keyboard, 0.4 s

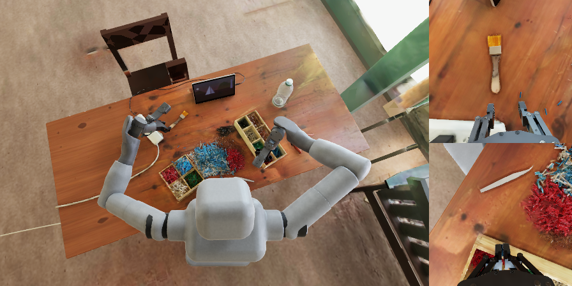R 242 1183 294, -19 94 -30, -83 1 55, 3. L -254 1159 483, 32 86 39, 77 0 -64, 37. Camera 1271, 0 95 31, 100 0 0

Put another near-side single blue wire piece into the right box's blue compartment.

R> d47 w34 e12 x3
